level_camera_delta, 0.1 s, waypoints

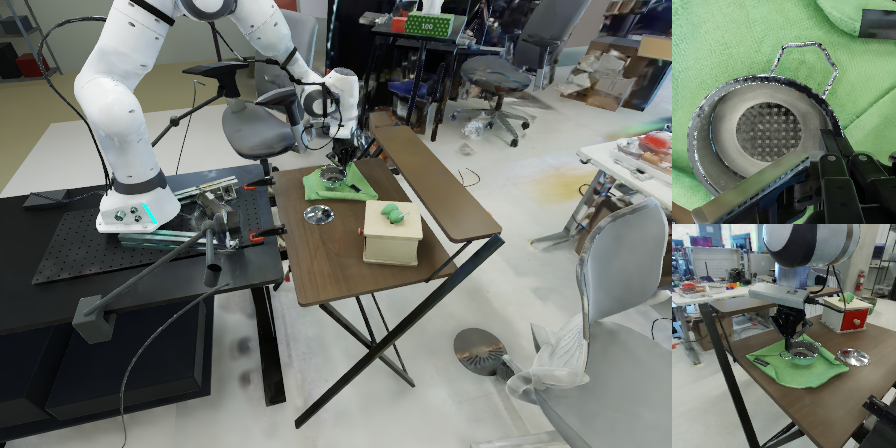R 23 687 1081, -1 100 2, 82 0 58, 3. Camera 733, 0 66 75, 100 0 0

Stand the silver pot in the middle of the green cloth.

R508510506498501500497
